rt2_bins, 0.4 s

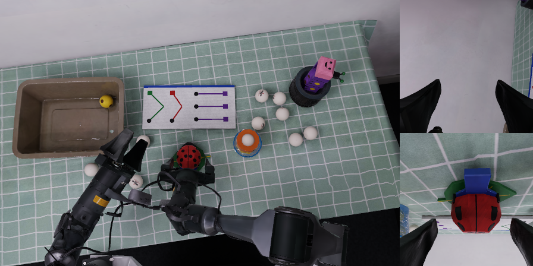R 258 21 59, 64 -13 -76, 18 98 -2, 89. L 294 128 269, 75 -66 4, -12 -20 -97, 74. Camera 123 6 1002, 22 -3 -97, -14 -99 0

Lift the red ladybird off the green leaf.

0 136 127 119 128 128 128 27 128 128 128 128 128 128 66
